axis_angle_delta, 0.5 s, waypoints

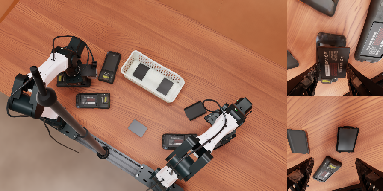R 305 -341 100, -1 1 -100, -46 -89 0, 76. L 201 288 58, 0 0 -100, -80 -60 0, 52. Camera -54 -205 1394, 24 15 -96, 52 -85 0

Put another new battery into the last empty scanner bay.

right position: -0.5 -2.9 -4.1; rotation: -0.21 -0.24 -0.95 1.9; gripper: 7.6
left position: 1.1 1.8 -0.6; rotation: 0.07 -0.12 -0.99 6.4; gripper: 4.5
